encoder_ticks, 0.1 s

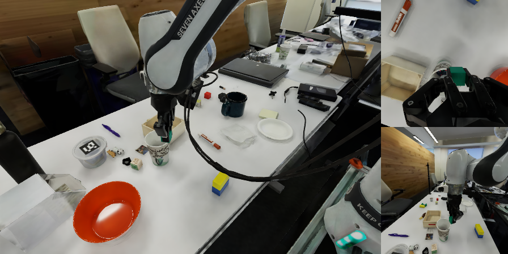R joints 8 16 12 -130 -4 145 -15, 503 190 155, -1 1 -100, -62 78 2, 29. Camera 86 433 572, 61 -49 -63, -64 -77 -1
2142,2228,2183,574,2002,3703,1880,29

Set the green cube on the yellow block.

2146,2056,2177,318,2040,3795,2027,0
